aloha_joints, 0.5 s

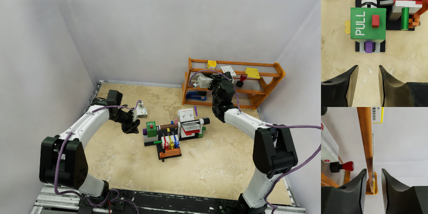R joints 20 110 76 37 25 -91, 565 -240 295, 99 -13 4, -4 -1 100, 24. L joints -5 88 66 -50 42 64, 306 192 136, 17 -69 -71, -97 -25 1, 34. Camera -83 53 819, 62 4 -79, 8 -100 2
[-0.096, 1.541, 1.160, -0.877, 0.737, 1.111, 0.38, 0.347, 1.917, 1.326, 0.642, 0.431, -1.592, 0.28]

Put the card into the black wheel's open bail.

[-0.096, 1.541, 1.160, -0.877, 0.737, 1.111, 0.38, 0.348, 1.924, 1.336, 0.628, 0.431, -1.593, 0.29]
